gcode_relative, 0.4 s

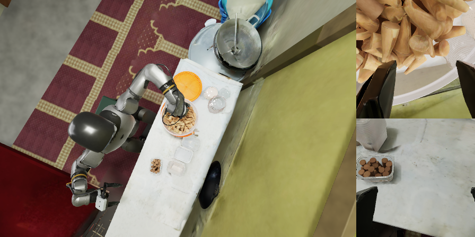R 166 -286 220, 76 28 -59, 35 -94 -1, 82. L 250 258 206, 30 19 -93, -5 98 19, 50. Camera 249 171 1035, -2 4 -100, 86 50 0

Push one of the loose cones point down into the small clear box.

T2 G91 G1 X0.4 Y-1.0 Z-9.8 A0.1 B-0.1 C-0.2 S28.6
